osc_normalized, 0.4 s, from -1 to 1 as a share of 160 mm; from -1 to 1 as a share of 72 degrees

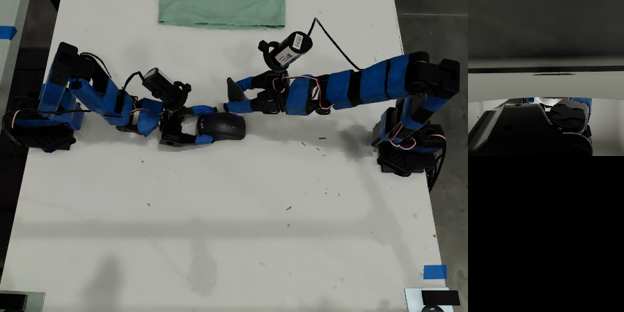R 43 -14 91, 15 92 -37, 98 -19 -8, 35. L 3 34 20, -2 -95 -32, 100 -2 2, 49. Camera -276 -16 657, 34 0 -94, 7 -100 3

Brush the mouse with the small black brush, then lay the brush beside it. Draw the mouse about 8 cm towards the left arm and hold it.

[0.019, 0.083, -0.139, 0.018, 0.022, -0.004, 0.66, 0.000, 0.000, 0.000, -0.001, 0.001, -0.001, 0.40]
